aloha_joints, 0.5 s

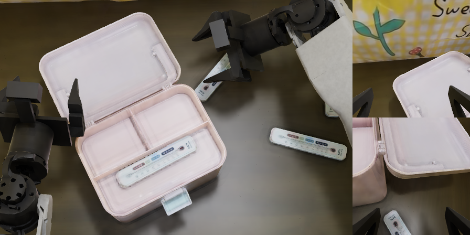R joints -24 -25 36 80 6 2 76, 542 -8 110, -16 78 -61, 95 29 12, 75. L joints -30 4 2 -127 3 27 1, 448 242 200, 94 -1 -35, -2 -100 -1, 90. Camera 159 23 1048, 28 1 -96, 5 -100 0
[-0.529, 0.067, 0.036, -2.215, 0.061, 0.474, 0.011, 1.00, -0.411, -0.429, 0.632, 1.388, 0.099, 0.027, 1.320, 0.83]

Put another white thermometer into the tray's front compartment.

[-0.529, 0.067, 0.036, -2.215, 0.061, 0.474, 0.011, 0.99, -0.455, -0.422, 0.690, 1.310, 0.151, 0.037, 1.374, 0.84]
